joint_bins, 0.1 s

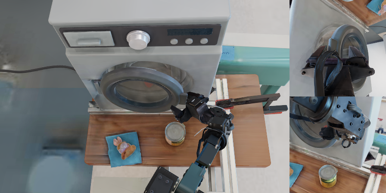R joints -29 0 41 69 56 -118, 298 -28 216, 57 54 -62, -68 73 1, 48. Camera 0 -1 923, 41 10 -91, 5 -99 -9

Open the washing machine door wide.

129 117 136 123 125 134 255
